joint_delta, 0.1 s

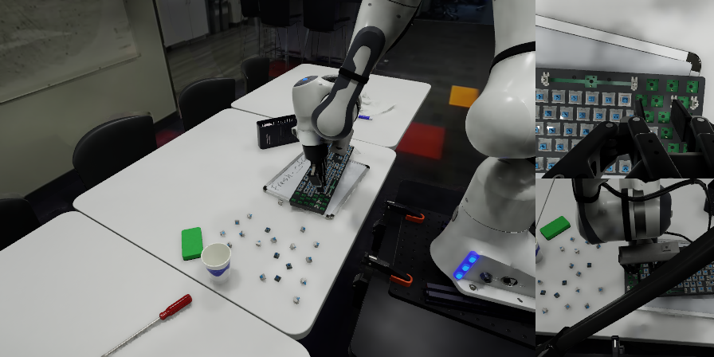R joints -43 33 17 -135 -36 151 -2, 394 -174 78, -23 -2 -97, -13 99 1, 32. Camera 154 567 689, 41 -68 -60, -87 -50 -2

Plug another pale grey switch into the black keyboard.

R523444509409487576537502
